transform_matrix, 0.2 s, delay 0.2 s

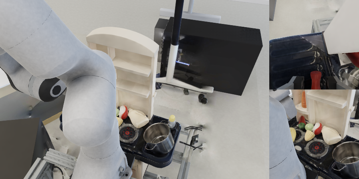R 216 172 32, 14 -15 -98, -27 -96 11, 30. Camera -337 -205 732, 69 21 -70, 29 -96 0
matrix: 0.951 -0.274 0.142 0.216 -0.253 -0.956 -0.149 0.172 0.177 0.106 -0.979 0.032; gripper: 0.030

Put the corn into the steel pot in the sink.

matrix: 0.924 -0.296 0.241 0.208 -0.296 -0.954 -0.039 0.169 0.242 -0.036 -0.970 0.070; gripper: 0.040
